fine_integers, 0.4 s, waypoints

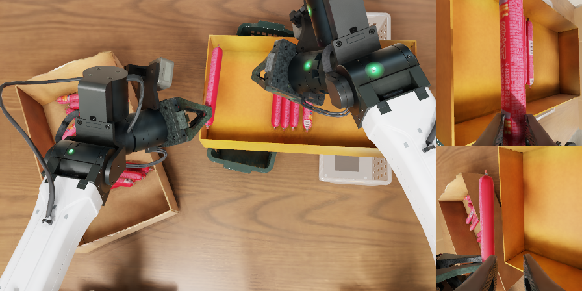R 391 -12 249, 25 62 -74, -8 -75 -65, 21. L 343 86 210, 39 -71 -59, -7 -66 74, 16. Camera 144 -3 875, 21 9 -97, 2 -100 -9
39078,-1161,24913,-24184,2170,-2744,2072,34349,8564,20989,22436,1241,5017,1611

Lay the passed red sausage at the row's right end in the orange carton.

38707,674,25638,-23663,2006,-2789,1954,33904,6363,22333,21892,2064,5185,905
